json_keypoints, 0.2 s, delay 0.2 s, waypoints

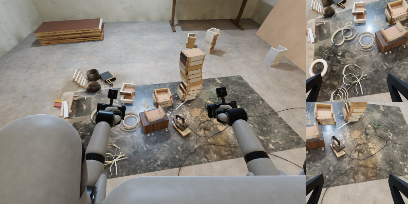R 597 -286 795, 75 -15 -64, 0 -97 22, 90. L 595 278 788, 75 14 -65, 0 -98 -21, 89. Base. Camera 65 61 1398, 69 0 -72, 0 -100 -1
{"right": {"points": [506.6, -267.5, 871.6, 597.1, -232.2, 782.5, 596.7, -338.9, 807.0]}, "left": {"points": [505.3, 261.7, 865.4, 595.4, 225.2, 776.4, 595.6, 331.6, 799.6]}, "base": [0.0, 0.0, 0.000]}

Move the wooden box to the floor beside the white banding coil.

{"right": {"points": [506.6, -267.5, 871.6, 597.1, -232.3, 782.5, 596.7, -338.8, 807.0]}, "base": [19.7, 0.1, -0.004]}
